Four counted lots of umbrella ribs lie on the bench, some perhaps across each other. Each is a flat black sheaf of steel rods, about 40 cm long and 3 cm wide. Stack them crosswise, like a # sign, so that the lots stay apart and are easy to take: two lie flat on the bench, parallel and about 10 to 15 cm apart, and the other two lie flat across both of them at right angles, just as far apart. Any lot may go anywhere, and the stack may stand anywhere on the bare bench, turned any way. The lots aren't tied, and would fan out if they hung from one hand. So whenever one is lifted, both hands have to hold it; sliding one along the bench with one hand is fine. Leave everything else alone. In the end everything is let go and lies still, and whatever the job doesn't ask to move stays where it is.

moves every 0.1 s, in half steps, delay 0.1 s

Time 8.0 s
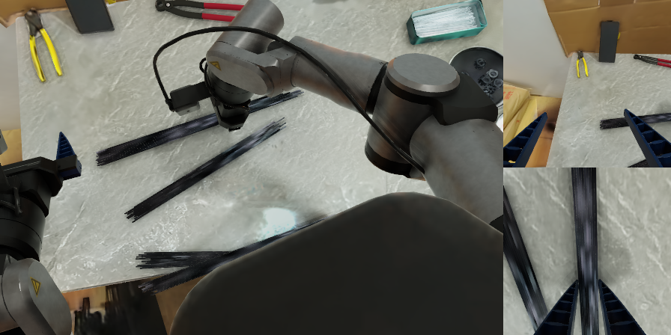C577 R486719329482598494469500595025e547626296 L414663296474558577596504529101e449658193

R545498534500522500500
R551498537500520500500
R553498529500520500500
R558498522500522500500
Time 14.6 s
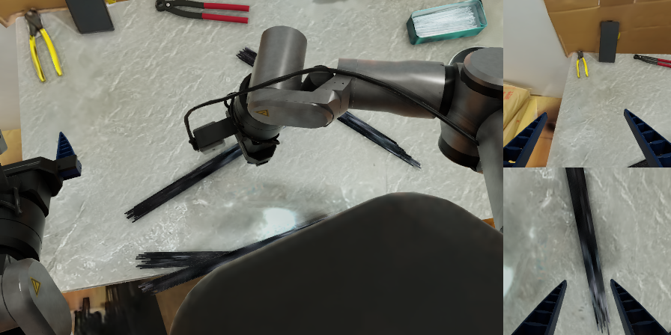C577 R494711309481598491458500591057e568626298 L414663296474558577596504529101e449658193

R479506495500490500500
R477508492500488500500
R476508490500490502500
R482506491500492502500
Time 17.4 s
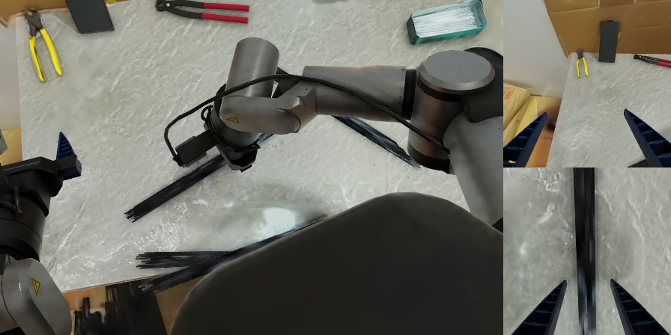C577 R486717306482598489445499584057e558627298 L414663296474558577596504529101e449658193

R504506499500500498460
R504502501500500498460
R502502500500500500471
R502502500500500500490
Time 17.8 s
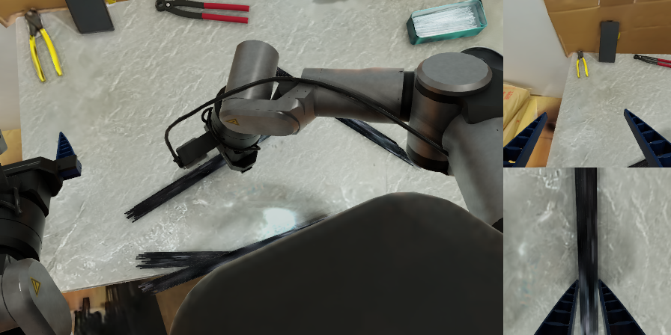C577 R486718306482598489445500583025e557627297 L414663296474558577596504529101e449658193

R502502500500502500491
R502500500500502500491
R502500500500500500491
hold
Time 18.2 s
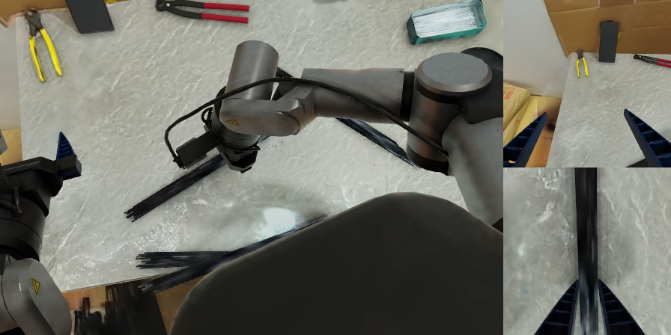C577 R486718306482598489445500584025e558627297 L414663296474558577596504529101e449658193

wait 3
R508500500500506498506
R516500500500512498500
R527498498500518498500
R536498496500522498500
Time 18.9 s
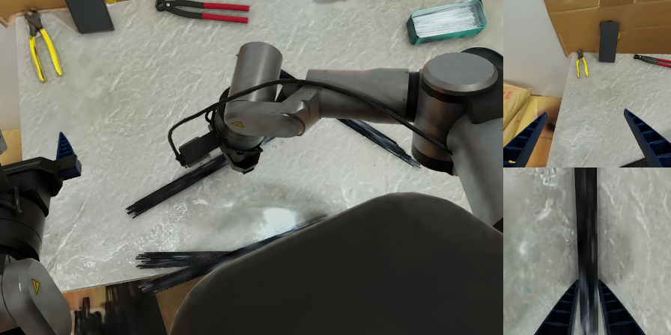C577 R489718306482598490453500588025e561627297 L414663296474558577596504529101e449658193

R542498496500526500500
R543500494500530500500
R543500494500530500500
R541498492500530500500
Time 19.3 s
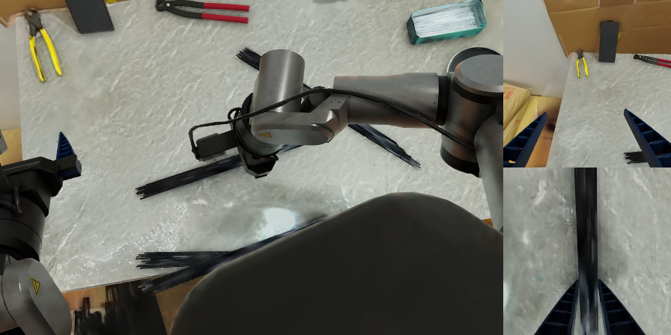C577 R498718305482598494473500596025e571628296 L414663296474558577596504529101e449658193

R543498494500530500500
R541500492500530500500
R541500493502530499500
R539498491500530498500
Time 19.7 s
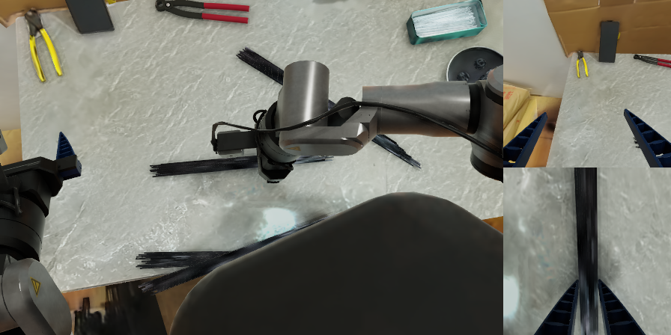C577 R506718304481598499493500600025e579628294 L414663296474558577596504529101e449658193

R539498491500530500500
R537498493500530500500e539508477
R535500492500530500500
R535500492500532500500
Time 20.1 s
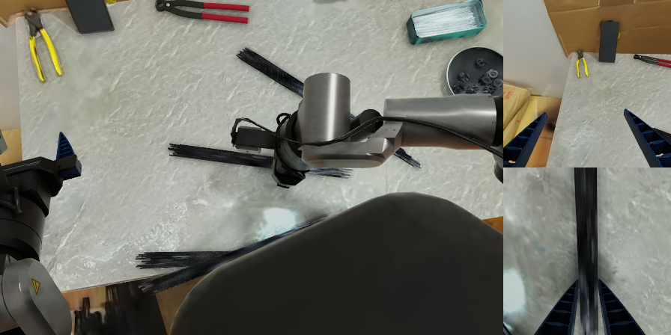C577 R515718302482598504519500598025e588629290 L414663296474558577596504529101e449658193

R537500493500530500500
R532498494500528500500
R519498497500518500500
R515500497500516500500
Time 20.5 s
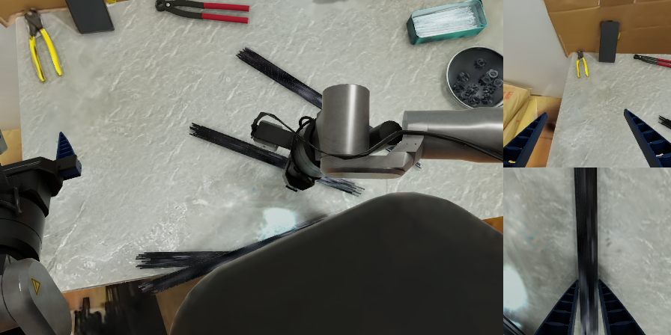C577 R521718301484598506536500593025e593629287 L414663296474558577596504529101e449658193

R517498498500518500500
R519498498500516500500
R512498501500510500500
R508500500500510500500
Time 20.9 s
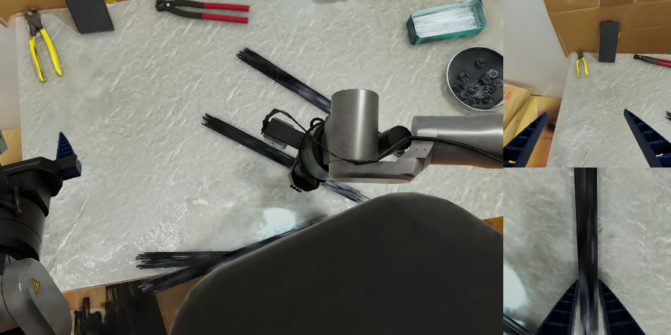C577 R525718300485598508547500588025e596629285 L414663296474558577596504529101e449658193

R508498500500512500500
R511498498500512500500e508492502
R508500500502508500500e505490505
R506500501502506500500
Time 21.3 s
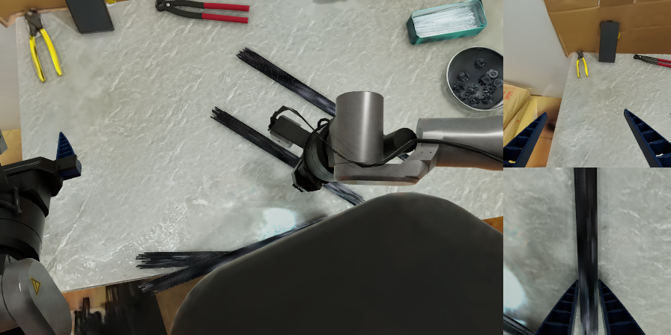C577 R527718300485599509554500584025e597629285 L414663296474558577596504529101e449658193

R508500500500508500500
R504500499500506500522
R502500500500502500522
R498498501500500500513
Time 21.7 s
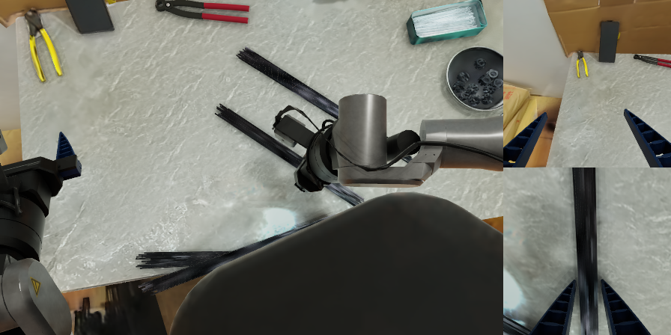C577 R528719300486598510558500582038e598628285 L414663296474558577596504529101e449658193

hold
hold
hold
hold
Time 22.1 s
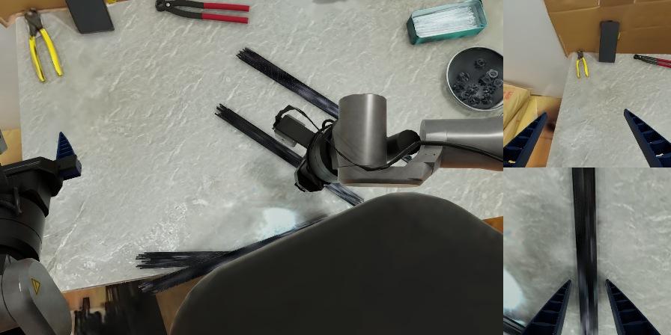C577 R528719300486599510558500582045e598628285 L414663296474558577596504529101e449658193

hold
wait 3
R500498500500500500507 L505504495498504500460
R500494500500500500507 L509508490496510499460
R500488498 L513512479494516499466e449482457
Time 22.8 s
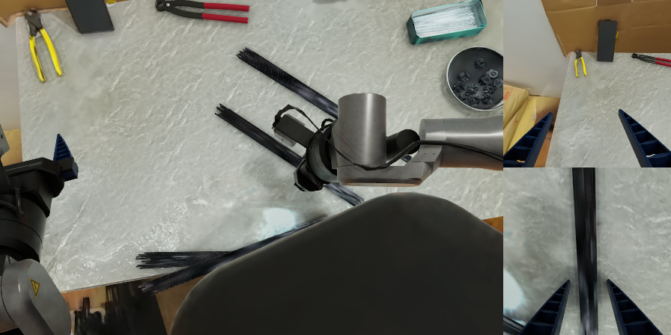C577 R528718300486599510558500582050e598628285 L415663296477559577596503526077e448657192

R502484499500498500500 L517516473492518498485e436476443
R502480499500496498500 L526524463490526500494
R503476497500494498500 L535528459488532499500
R502476492500490500500 L530530454485532501500e446460444
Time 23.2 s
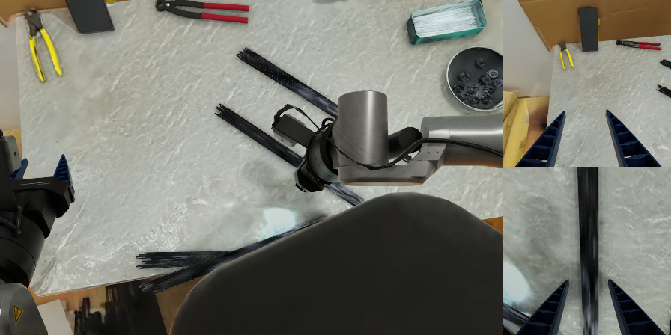C577 R528715299486599509556500583052e598626286 L421667290491564577600503509053e438653182

R504478491500488498500e504474517 L530530454485534501500e439454446
R505480487499486498500e502474519 L532536452485536501500
R503482486499484498500 L532536454485534501500
R504486483501482496500 L530534454485532503500e458456469
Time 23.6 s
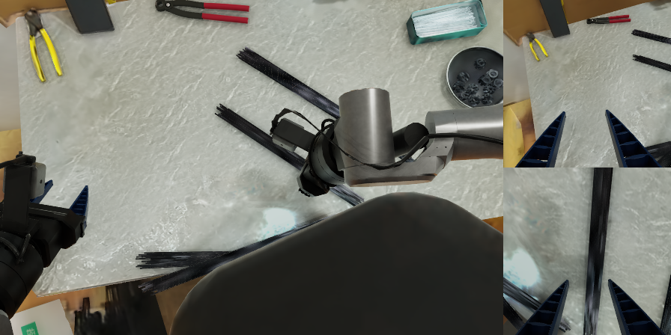C577 R528710297486599507548501588052e599623288 L428673281510571570598503483053e428645173

R505488479499480496500 L532534454487534503500e455452473
R506490475499476496500 L534540453486534505500
R508490475499476496500e498480516 L534540453485532504500
R509492471499474496500e494480517 L536538453485534504500
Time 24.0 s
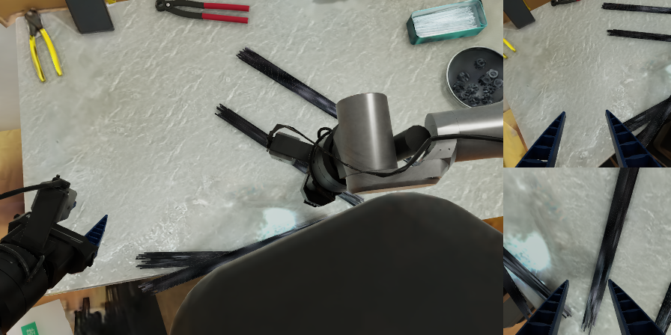C577 R529708292488599504533500594052e599621290 L435680272524577559591503459053e421638169

R509494473499472496500 L534538455486536505500e466464498
R508498469499470494500 L536540455488536505500e465464500
R508500467499468494500 L534542453488534507500
R503502464499466496500 L536542453488534507500
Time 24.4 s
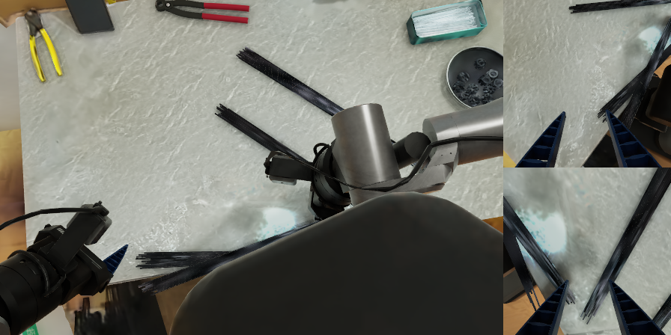C577 R531707285492600501509500600052e597619292 L444689261535584542575502434053e416632169

R505504462499468494500e480494516 L536544455489534510500
R505508462499466494500e475496517 L533546457489534510500e480486514
R506510466501464494500 L536548455489534510500e479484518
R505506479501480496500 L517530471494522507500
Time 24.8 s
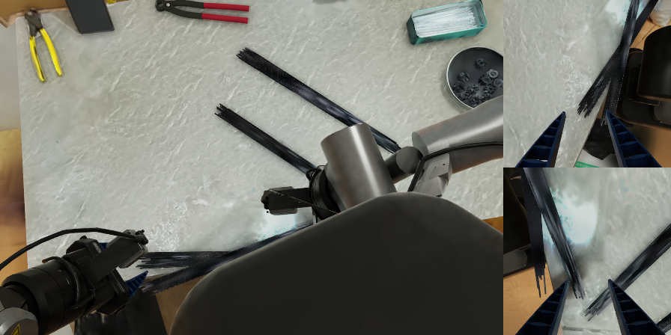C577 R532708278496600499488500599052e593619294 L450697253538588528559501419053e413631171

R503508478501484496500 L518530476497518505500
R503512478501480496500e476498513 L519536474496520507500
R502512474499480498500e475494517 L523536473495520505500e494500515
R501510488502486499500 L517530481497516503500e490496516
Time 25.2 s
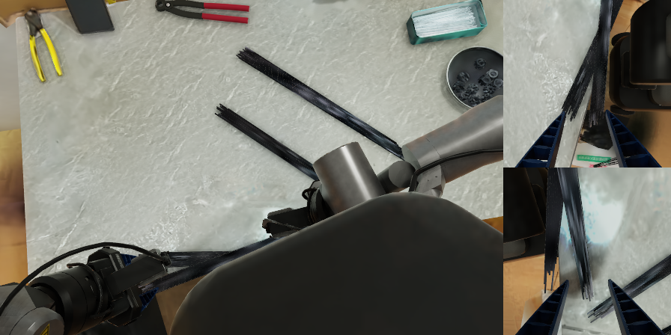C577 R533711273499600499472500596052e590620295 L455705247537591519544500410053e412631173

R502510490502490499500 L508528485497512505500
R502508490500492498500 L507524487497508503500
R502506492e485490511 L508518492500508502500
R501506496500496500500e484486515 L506512493
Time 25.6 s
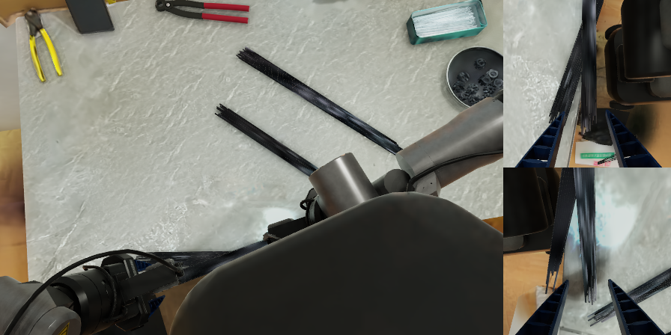C577 R533712271500600500468500595052e588620296 L456709244536592515538500408052e412631175

R502504500 L505510497500504502500
R502504500 L503512497e494496509
R500506500 L503512497e492494508
R500506498 L499512496498502501500
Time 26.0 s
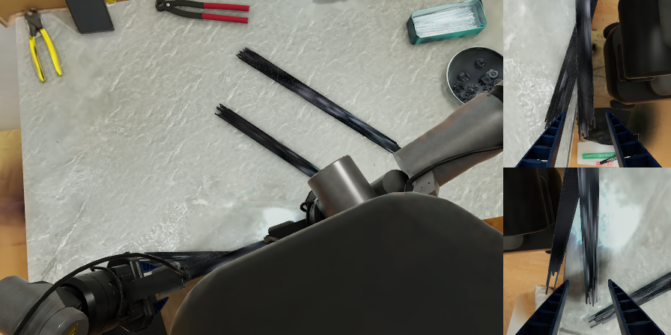C577 R533713271500600500466500594052e586618298 L458711244536592514536501407052e412632176

R501506496e487490511 L501512496
R503504497e485486513 L500508498
L500504500
L500504500
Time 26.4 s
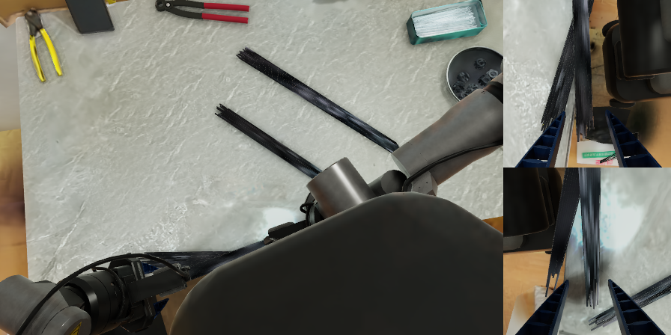C577 R533714271499600500466500594052e584617299 L458713243535593513535500406052e412631176

hold
hold
hold
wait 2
R495506503500498498490 L500506500500502500488
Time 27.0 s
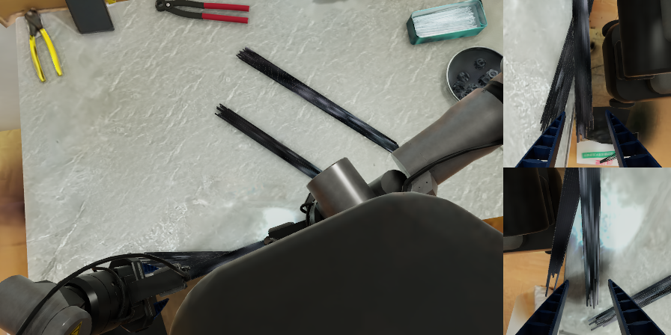C577 R533714271499600500466500594052e583617299 L458714243535593513535500406052e412632176

R491512504500498498490 L498512501500500500488
R489512503500498500494 L497512503500500500493
R491510502 L498508501
R496510501 L500508502
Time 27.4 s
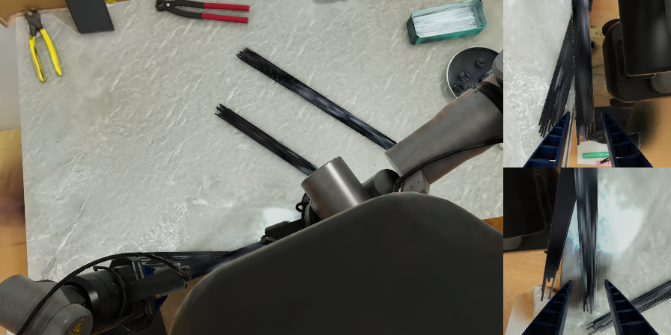C577 R531716272500600500465500594042e582618300 L457716243535593513534500406040e412632177

R498512500e491498504 L500510500
R500514498e491500504 L500512500
R498510501 L500510500
R498504500500498500460 L502506500500498500460
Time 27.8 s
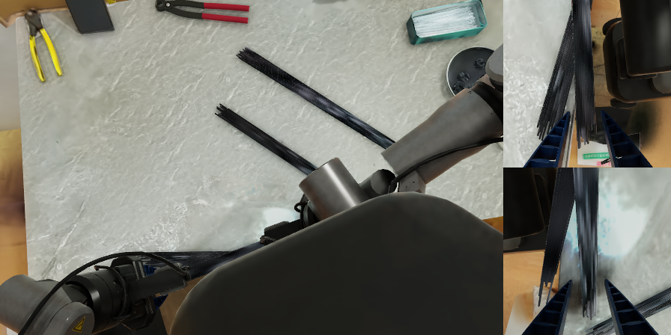C577 R532718272500600500465500594043e581618300 L457718243535593513534500406040e413633177

R498502500500498500460 L500502500500498500460
R498500500500498500472 L500500498500500500475
R498500500500500500479 L500500498500500500475
R498500500500500500479 L500500498500500500475
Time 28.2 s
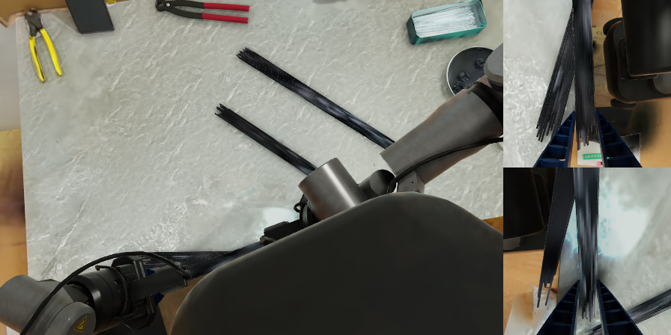C577 R532718272501600500465500594021e581618300 L457718244535593513535500406026e413633177

R498500500500500500479
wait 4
R501488506500498502490 L506486501
R505476514 L509474504500496500490
R512468536502492500490 L523468514502492500490
R520468552502488500490 L536470521502488500490
R528476564500486500490 L545476527502488499490
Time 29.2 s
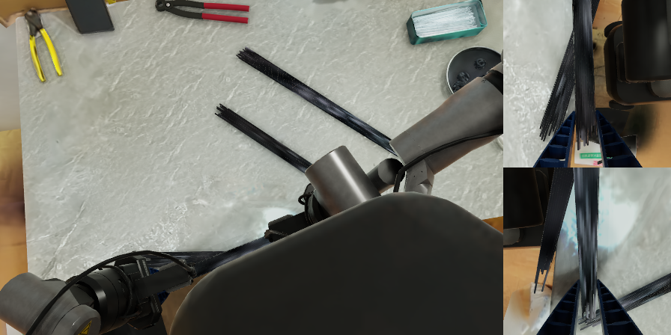C577 R534714276500600500460500592021e584613301 L461714245534593514539500408026e414634178

R529482567500486500490 L548480530500488498490
R528484564502488500490 L548482530502488500490e508520535
R529488565502488500490 L550484531502488500490e507518537
R529490565502488500490 L552488531502488499490
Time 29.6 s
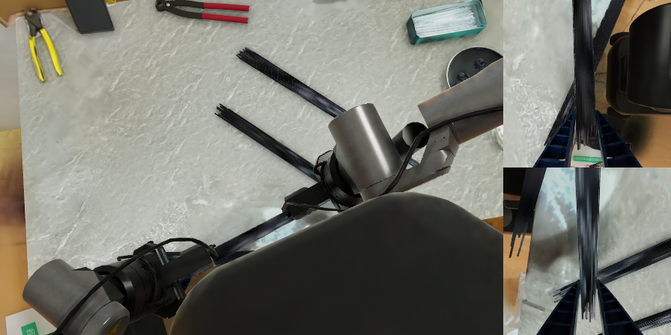C577 R539710289500600499450501587021e590603302 L470710250532593518549500413026e417640183

R529492565502488500490 L552490531502488499490
R529494567500486500490 L554490530502486499490
R528496569500486500490e521486491 L558492531502486499490e519520548
R529496567502488499490e519492490 L556494532502486499490e513514555
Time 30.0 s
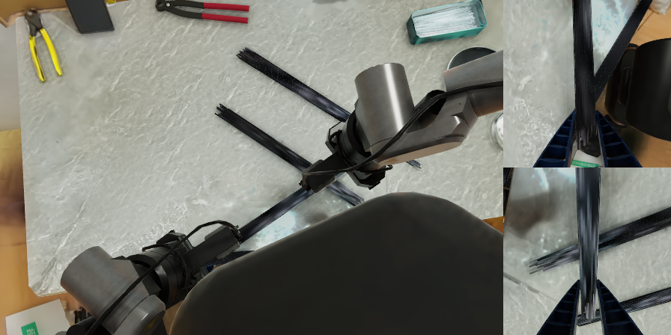C577 R545709302500600499441500580021e594597301 L480709256530593521558500419026e424646189

R529500565502490500490 L555496534502488500490
R529502565500488500490 L560498533500486500490
R528502564500488500490 L558498533500486498490
R528502564500488500490 L560502533502486499490e530510555
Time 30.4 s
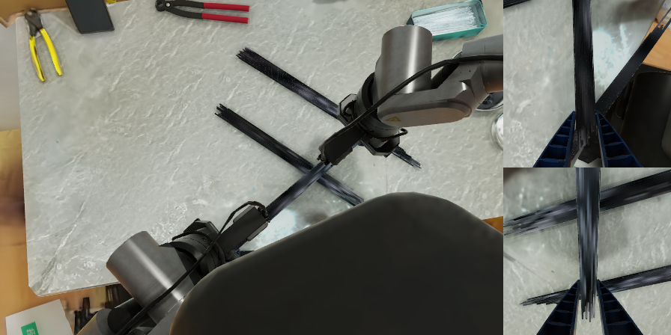C577 R551709315500600499432500574021e597595300 L491709262527593525567500425026e430650199

R527504566502486500490 L563504536502486499490e530506563
R525506566502488500490 L557504537502488500490
R524512563500486500490 L557508535500486500490
R521514557500488498490 L554510530500486500490
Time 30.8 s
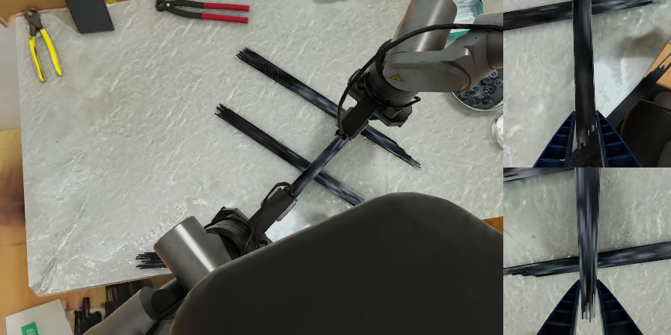C577 R556710329500600500425500566021e596595300 L503711269525593528575500434026e438653209

R518514546500490498490 L548510524500490500490e523494551
R511510530 L531506516500494500490e500484551
R509510523500496500490 L521508515502498500490
R507512520 L522510512500496500490
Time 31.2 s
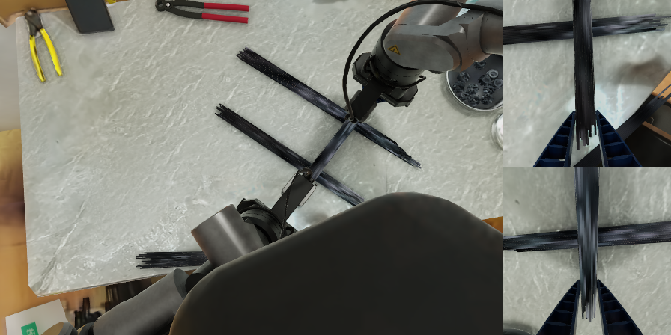C577 R560713337501600500420501560022e593598301 L511713274523593530580500439026e444653217

R506512518500496500490 L520510509e504488534
R505510514 L517508508500496500490e494482540
R502508511500498502490 L510506509
R501508506 L507508504
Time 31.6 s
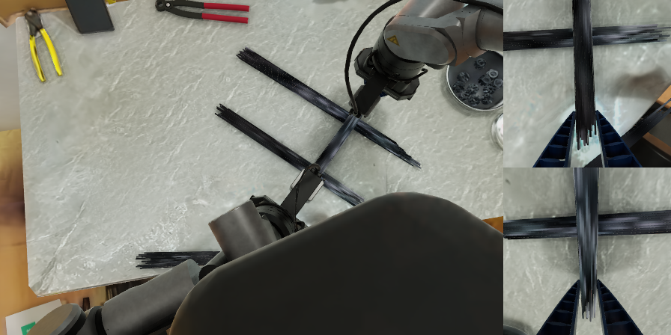C577 R561715341500600500418500558021e592601302 L515715276522593531581500442026e445651223

R501510504 L508510502e492486525
R499512504 L506510501e489482530
R497512503500498500490 L501510502500500500490
R497510503 L504508501
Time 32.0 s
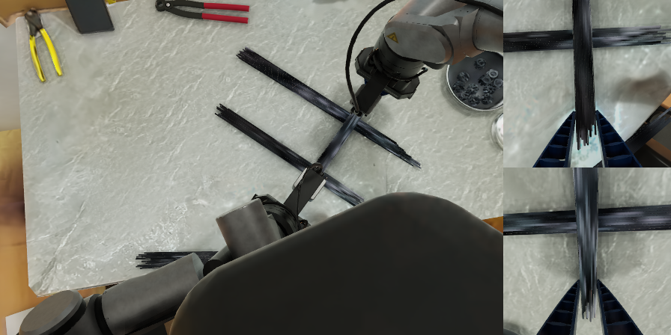C577 R562717342501600500418501557021e591602302 L516717277522593531582500442026e444649226

R498504501500498500526 L504504501500500500521e497492514
R500502500500500500526 L502502499500500500521e495490513
R500502498500500500520e507508496 L498500500500500500516
L496502499
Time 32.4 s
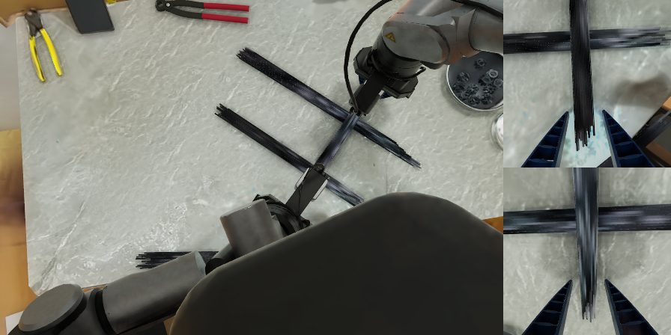C577 R561718342501600500418501557044e590603302 L517717277522593531582500442045e444648228

R499502496
hold
hold
hold
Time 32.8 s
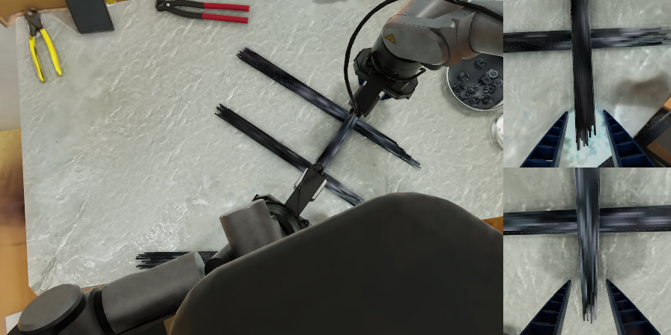C577 R561718342501600500418501557045e591604301 L517717277522593531582500443045e444648228

hold
hold
hold
hold
